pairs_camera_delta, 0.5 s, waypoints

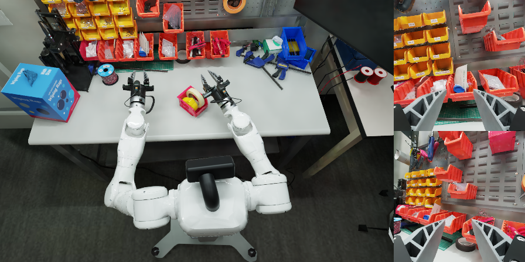R 46 -273 1189, -54 -82 18, 84 -52 15, 37. L -287 -291 1217, -3 -92 40, 99 2 13, 37. Camera 1132, -2 -46 -89

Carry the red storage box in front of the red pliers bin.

R: position x=+34 y=+63 z=+25 rotation rx=-12.9 ry=+3.5 rz=-9.1 grip=-22 | L: position x=+100 y=+40 z=+1 rotation rx=-24.9 ry=+5.0 rz=+21.2 grip=-18
